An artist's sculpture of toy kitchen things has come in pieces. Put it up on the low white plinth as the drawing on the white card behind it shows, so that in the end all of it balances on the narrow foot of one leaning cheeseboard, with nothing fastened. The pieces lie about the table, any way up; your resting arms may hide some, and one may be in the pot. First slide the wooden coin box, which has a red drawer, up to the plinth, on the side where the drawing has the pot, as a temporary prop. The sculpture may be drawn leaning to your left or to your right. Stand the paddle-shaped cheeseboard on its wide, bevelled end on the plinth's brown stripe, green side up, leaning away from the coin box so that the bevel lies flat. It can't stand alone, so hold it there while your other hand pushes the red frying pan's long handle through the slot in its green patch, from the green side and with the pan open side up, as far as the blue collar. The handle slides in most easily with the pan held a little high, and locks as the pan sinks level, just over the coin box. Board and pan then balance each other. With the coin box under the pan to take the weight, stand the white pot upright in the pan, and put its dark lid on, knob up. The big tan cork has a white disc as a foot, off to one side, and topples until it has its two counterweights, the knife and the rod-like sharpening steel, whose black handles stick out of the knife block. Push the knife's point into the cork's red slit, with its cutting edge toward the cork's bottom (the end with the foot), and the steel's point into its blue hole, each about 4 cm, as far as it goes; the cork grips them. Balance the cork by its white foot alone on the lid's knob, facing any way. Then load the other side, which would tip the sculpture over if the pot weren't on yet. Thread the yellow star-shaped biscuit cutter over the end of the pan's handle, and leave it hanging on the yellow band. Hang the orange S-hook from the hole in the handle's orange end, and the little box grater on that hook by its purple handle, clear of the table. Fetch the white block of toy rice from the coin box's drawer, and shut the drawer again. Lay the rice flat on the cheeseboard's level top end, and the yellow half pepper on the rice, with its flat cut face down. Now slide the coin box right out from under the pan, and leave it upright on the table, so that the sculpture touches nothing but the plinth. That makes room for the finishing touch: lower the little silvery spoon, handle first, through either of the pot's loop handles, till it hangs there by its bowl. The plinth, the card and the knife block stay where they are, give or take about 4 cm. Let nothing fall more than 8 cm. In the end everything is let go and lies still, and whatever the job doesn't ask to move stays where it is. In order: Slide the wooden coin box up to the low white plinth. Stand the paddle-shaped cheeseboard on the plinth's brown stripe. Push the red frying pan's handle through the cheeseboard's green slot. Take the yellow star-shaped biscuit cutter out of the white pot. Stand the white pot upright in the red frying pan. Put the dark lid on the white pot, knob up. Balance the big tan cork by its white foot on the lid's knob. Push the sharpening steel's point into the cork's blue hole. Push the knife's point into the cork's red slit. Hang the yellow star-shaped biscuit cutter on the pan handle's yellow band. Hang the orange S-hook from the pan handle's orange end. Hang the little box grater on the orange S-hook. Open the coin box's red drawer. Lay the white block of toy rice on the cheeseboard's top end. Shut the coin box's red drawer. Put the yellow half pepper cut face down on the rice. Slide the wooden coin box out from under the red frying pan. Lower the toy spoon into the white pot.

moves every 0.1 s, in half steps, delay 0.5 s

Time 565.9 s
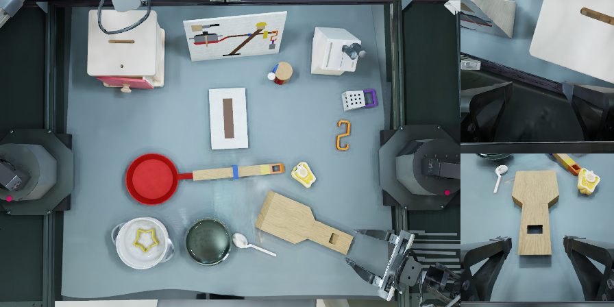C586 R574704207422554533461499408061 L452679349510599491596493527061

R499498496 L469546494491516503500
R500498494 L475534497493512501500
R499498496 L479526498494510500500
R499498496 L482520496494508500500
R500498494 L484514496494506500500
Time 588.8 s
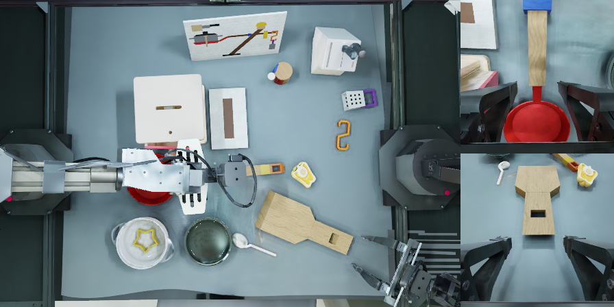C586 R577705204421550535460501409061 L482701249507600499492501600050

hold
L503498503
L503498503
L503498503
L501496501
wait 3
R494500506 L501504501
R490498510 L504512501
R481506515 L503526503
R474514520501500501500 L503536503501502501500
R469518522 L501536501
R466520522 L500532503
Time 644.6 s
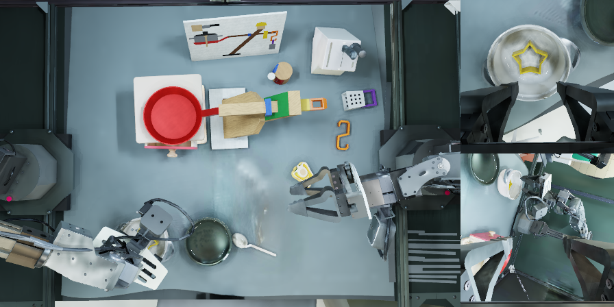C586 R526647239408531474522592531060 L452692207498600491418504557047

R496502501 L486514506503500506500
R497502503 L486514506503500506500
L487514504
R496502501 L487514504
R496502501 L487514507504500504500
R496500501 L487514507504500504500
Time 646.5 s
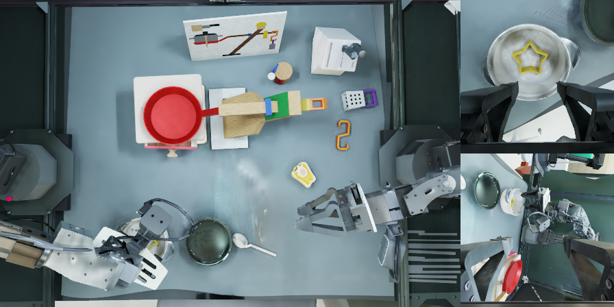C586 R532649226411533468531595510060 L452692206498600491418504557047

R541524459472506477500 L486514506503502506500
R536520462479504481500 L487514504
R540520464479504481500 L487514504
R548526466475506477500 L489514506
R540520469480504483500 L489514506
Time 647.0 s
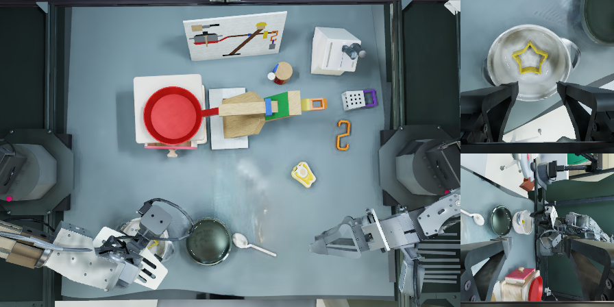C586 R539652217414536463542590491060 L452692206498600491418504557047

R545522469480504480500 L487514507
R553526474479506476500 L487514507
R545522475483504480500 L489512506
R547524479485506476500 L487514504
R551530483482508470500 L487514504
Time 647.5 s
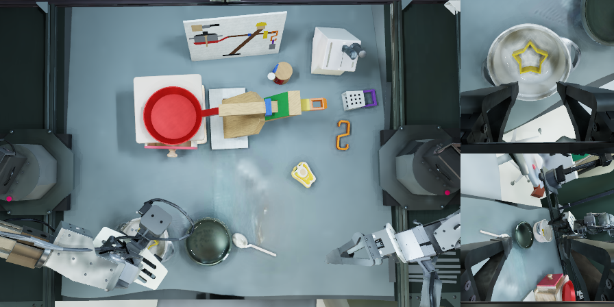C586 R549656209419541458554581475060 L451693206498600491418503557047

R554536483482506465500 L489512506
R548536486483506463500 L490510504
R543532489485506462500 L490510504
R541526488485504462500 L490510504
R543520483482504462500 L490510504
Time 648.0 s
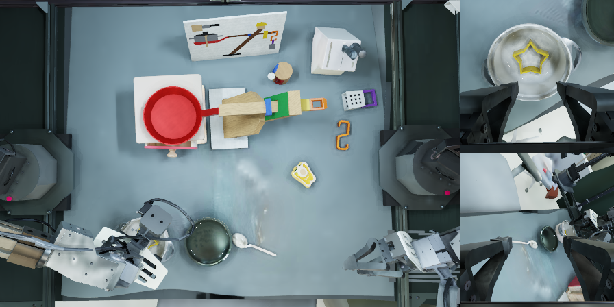C586 R560662205426549455566565461060 L451693206498600491418503557047

R541512479479504462500 L490510504
R540504475479504464500 L490510504
R533494476482502470500 L490510504
R524488476483502477500 L490510504
R509486483487502487500 L490510504
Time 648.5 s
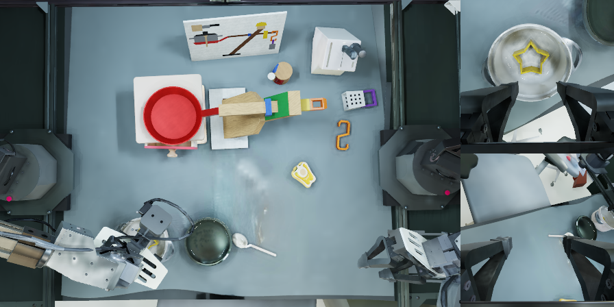C586 R571669202441563449580537453060 L451693207498600491418503557047

R504484484490502490500 L490510504
R504484484489502491500 L490510504
R506482483489502491500 L490510504
R507482484490502490500 L490510504
R506486486492502491500 L491506503
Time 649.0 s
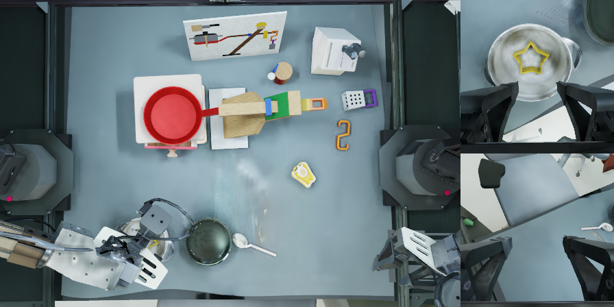C586 R579671198455568442585514450060 L451693207497600491418503557047

R502484487492502494500 L496504501
R502484487493502496500 L497502503
R497484489 L497502500
R494486491
R494486491
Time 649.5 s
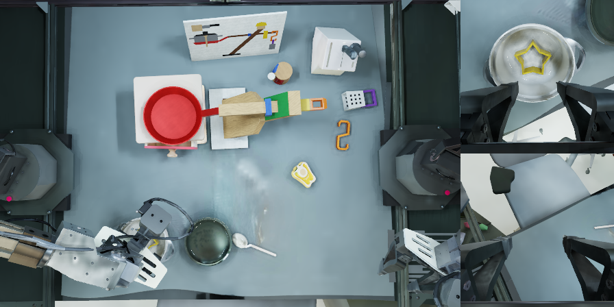C586 R582671196460568438586503449060 L450694207496600492418502557047

R493486493
R493486493
R493486493
R493486493
R493486493
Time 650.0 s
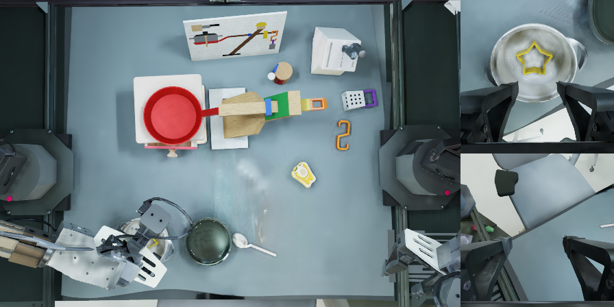C586 R583670196462567437585499448060 L450694207496600492418501557047

R493486493
R493486493
R493486493
R493488493
R493486493
R493486493 L500506500
R493486493 L500512500
R494492494 L499524499
R494494494 L500530497
R494494494 L497534497
R494494494 L497534497
R496494496 L497534497
R496492496 L497534497
R494492494 L499522496
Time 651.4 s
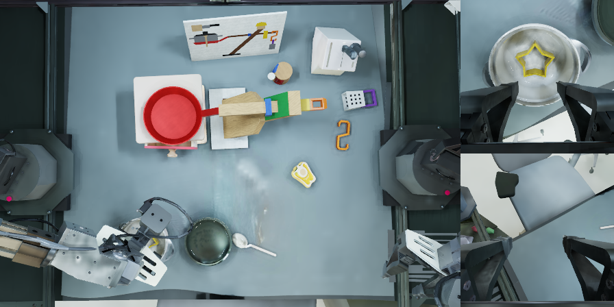C586 R583669195462567436585499448060 L450698207496600492418501557047

R496494496 L497520497
R496494496 L499520499
R496494496 L499520499
R496494496 L499516499
R496496496 L499514496
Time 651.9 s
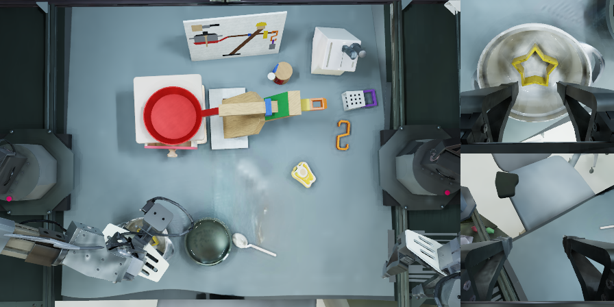C586 R583669195462567436585499448060 L450705207496600493418501557047

R496494496 L499516499
R496494496 L497516497
R496494496 L499510499
R496494496 L499506499
R496494496
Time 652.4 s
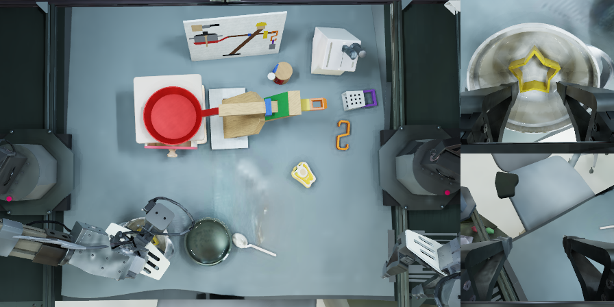C586 R583669195461567436585500448060 L449709206496600493418501557047

R496494496
R496494496
R496494496
R496494496
R496494496
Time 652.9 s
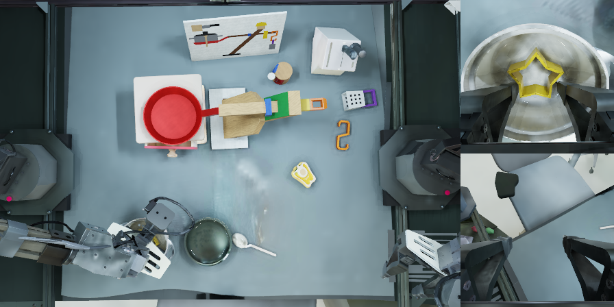C586 R583669195461567436585500448060 L449711206496600492418501557047

R496494496
R496494496
R496496496
R496494496
R496494496
R496494496
R496496496
R496494496
R496494496
R496494496
R496494496 L499500501500500500460
R496494496 L500500503501500499460
R496494496 L501500501501500499463
R496494496 L500500500500500500463
R496494496 L500498500500500500463
R496494496
R496494496
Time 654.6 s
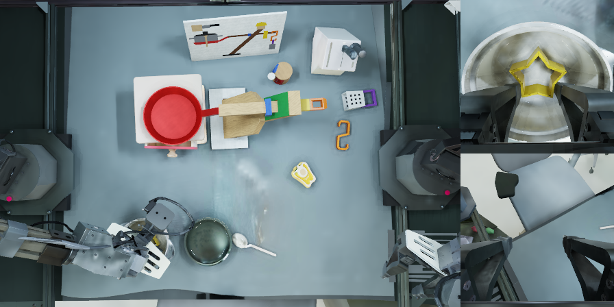C586 R583669195461567436585500448060 L449711206496600492418501557037

R496494496
R496494496
R496494496
R496494496
R496496496
R497498497
R497498497
R497498497
R497498497
R497498497
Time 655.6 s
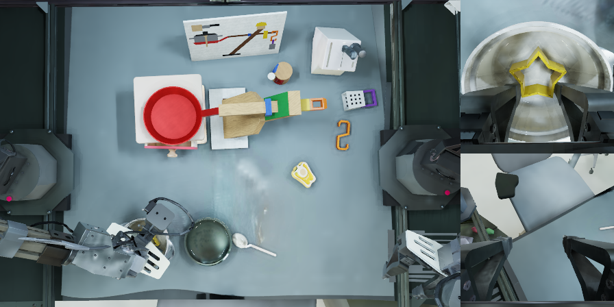C586 R583669195461567436585499448060 L449711206496600493418501558037

R497498497
R497498497
R497498497
R497498497
R497498497
R497496497 L501492501
R497496497 L504484501
R497498497 L503466503
L506452503
L510438501
R499496499 L513432502
R499496499 L528432503
L541434505499502499490
L564440508500506497490
L575446510500508497490
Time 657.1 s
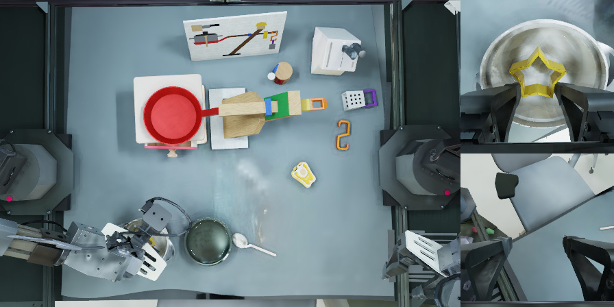C586 R583669195461567436585499448060 L448704207495600493419500559037

L575458510500508497490
L576464515500508497490
L580468516499510499490
L582468518500510500490
L585478520501508499490
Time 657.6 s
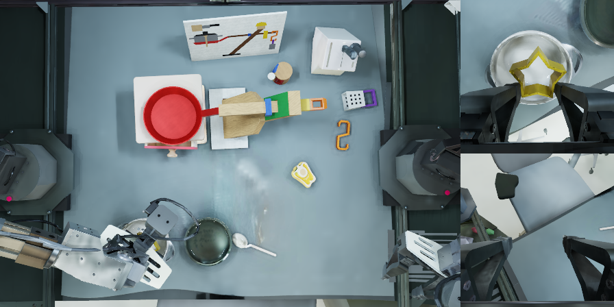C586 R583669195461566436585499448060 L456691208495600493421500561037

L589488522500506497490
L586494522500506497490
L586506525500506497490
L586514525
L586520525499504499490
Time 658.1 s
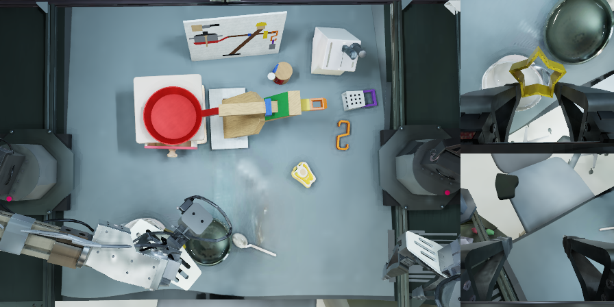C586 R583668195461566436585500448060 L472684212494600494426500567037

L562512517
L561514522500504497490
L568518526
L576524532500506497490
L558514527
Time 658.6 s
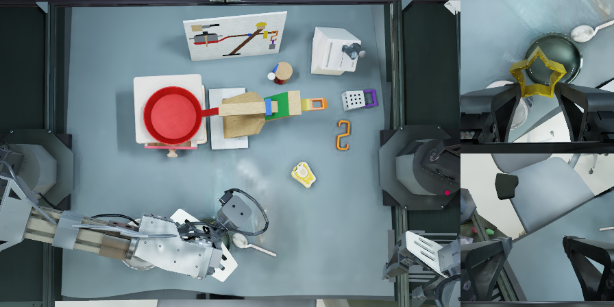C586 R583668195461566436585500448060 L488687216494600494429500570037

L555516530
L562522534499504496490
L566528539499504496490
L551518534
L542514529499502496490
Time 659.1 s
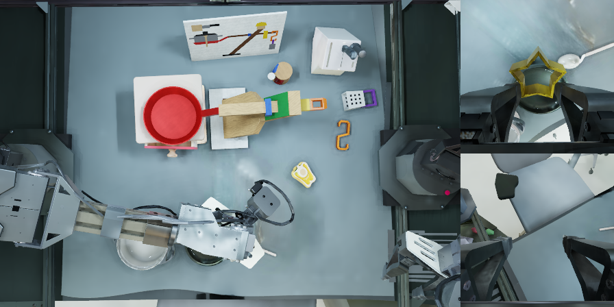C586 R583668195461566436585500448060 L499692221493600494431499573037

L538510524
L537510523500504497490
L532506521
L528502520
L525500517500500494490
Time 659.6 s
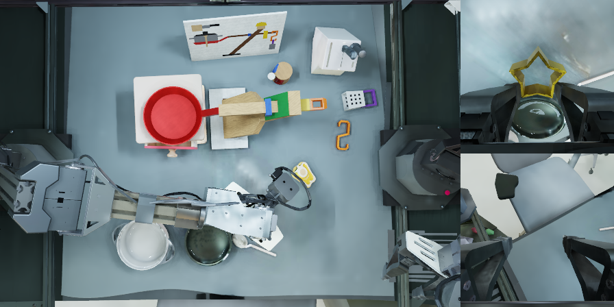C586 R583668195461566436585500448060 L509699227492600494433499574037

L523496514500502494490
L523496514500502494490
L521498516
L521498519
L520496514
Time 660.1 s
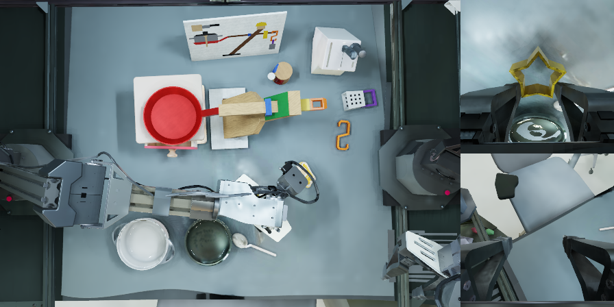C586 R583668195461567436585500448060 L513703230492599494435499576037

L515492513
L513488507
L511488506
L511488506
L511488506
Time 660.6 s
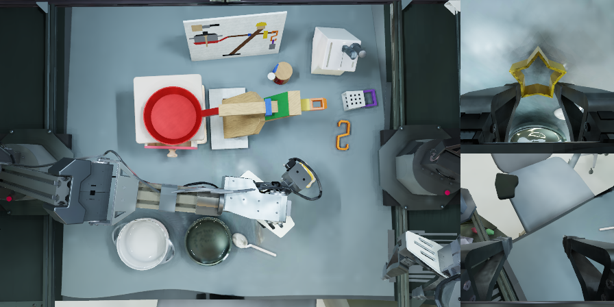C586 R583668195461567436585500448060 L515705232492600494435499576037

L511488506
L511488506
L511488506
L510490504
L507492504
L503496503
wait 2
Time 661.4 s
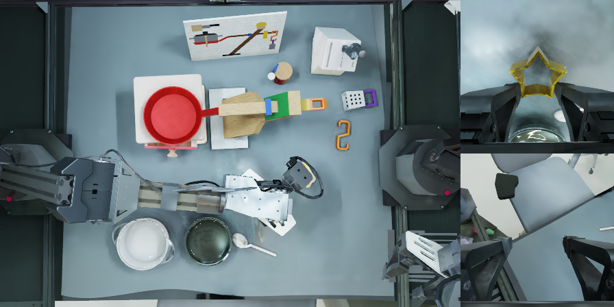C586 R583668195461567436585500448060 L516705232493600494435499576037

L499504501
L496512501
L496522501
L494524503
L496518501
L494520503
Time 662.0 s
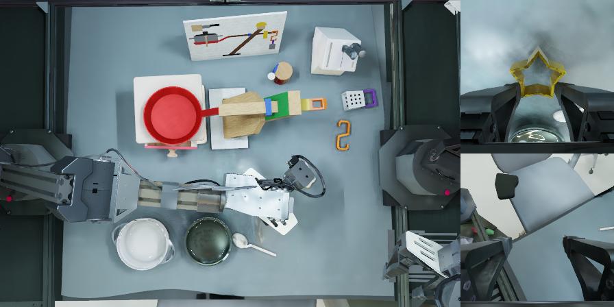C586 R583668195461567436585500448060 L517705233494600494435500576037

L494520503
L494520503
L493522501
L492522500
L493520501
